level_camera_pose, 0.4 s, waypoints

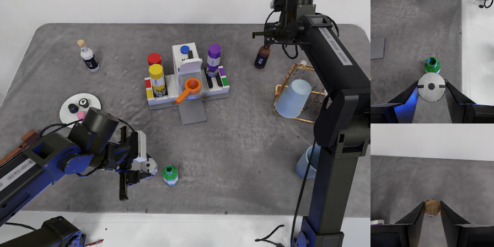R 278 569 613, -2 72 69, 100 0 3, 22. L -100 582 177, 60 80 6, 10 0 -99, 39. Camera 726, -1 89 46, 100 1 0
R570642403498572569600500503022 L475645294560580506510500401039

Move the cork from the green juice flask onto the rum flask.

R569644406498573568600500503000 L475645294560580506510500401000
